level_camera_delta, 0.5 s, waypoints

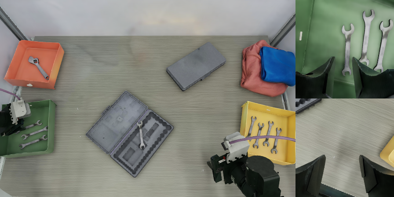R 230 726 76, -28 67 69, 93 0 38, 61. L -489 824 219, 46 86 23, 39 3 -92, 31. Camera 863, 0 93 37, 100 0 0

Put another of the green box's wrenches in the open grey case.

R500500500500501500501 L507522499496502498499
